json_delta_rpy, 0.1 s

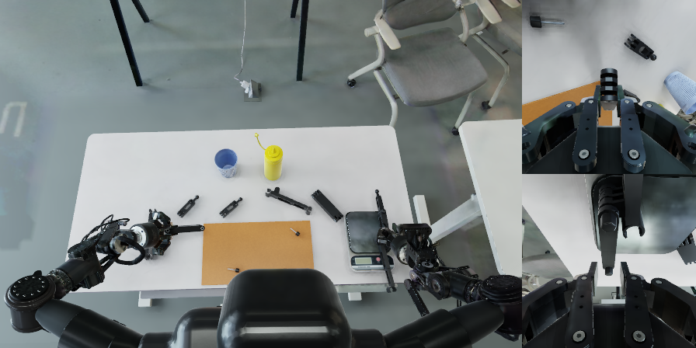R 363 -405 105, 67 3 -75, -4 100 0, 29. L 356 289 106, 36 -38 -85, 92 0 39, 20. Camera 34 -2 1272, 41 1 -91, 0 -100 -1

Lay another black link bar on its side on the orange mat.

{"right": {"grip": 0.34}, "left": {"position": {"x": 0.6, "y": 1.0, "z": 9.7}, "rotation": {"roll": 6.6, "pitch": -4.2, "yaw": -8.0}, "grip": 0.09}}
